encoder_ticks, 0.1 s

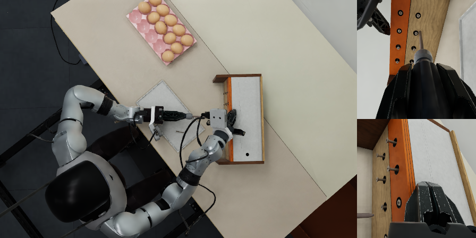R joints -64 -16 19 30 -14 32 27, 475 -53 130, 79 35 -50, 60 -57 56, 0. L joints -37 54 -70 -10 25 18 25, 325 35 66, 80 -59 -7, -14 -8 -99, 26. Camera 288 -3 1221, 2 3 -100, 83 -56 0
1323,1864,2267,2391,1894,2415,2360,0,1626,2662,1249,1939,2335,2251,2333,26

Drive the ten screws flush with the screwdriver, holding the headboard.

1333,1871,2272,2401,1898,2423,2368,0,1681,2650,1349,1986,2040,2025,2343,0
